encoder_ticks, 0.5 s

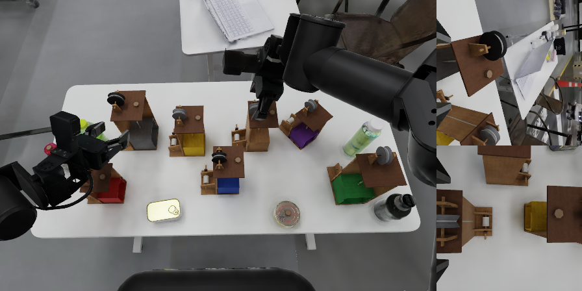R joints -99 -20 119 -64 -49 29 56, 580 -103 225, -1 24 -97, 100 0 -1, 83. L joints -51 82 -80 -118 78 3 18, 499 272 235, 83 -32 -46, -36 -93 1, 68. Camera 147 -11 875, 43 2 -90, 0 -100 -2
923,1824,3398,1325,1486,2373,2687,83,1468,2975,1133,701,2940,2080,2255,68

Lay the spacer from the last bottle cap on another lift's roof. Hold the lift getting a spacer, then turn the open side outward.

908,1771,3337,1297,1451,2584,2633,85,1484,3038,1121,809,2919,2020,2067,68
